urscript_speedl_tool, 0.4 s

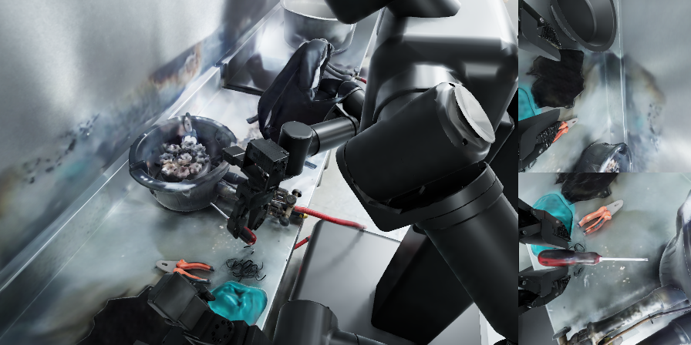R -38 738 515, -23 96 -16, 75 28 60, 33. L -192 615 236, -71 58 40, 49 -1 87, 82. Camera 844, 0 71 71, 100 -1 0

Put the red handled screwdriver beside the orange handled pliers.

speedl(in_tool([0.044, -0.080, 0.106, 0.03, -0.12, -0.62]), a=5) # right
rq_move(255) # right
speedl(in_tool([0.000, 0.000, 0.000, 0.00, 0.00, 0.00]), a=5) # left
rq_move(0) # left
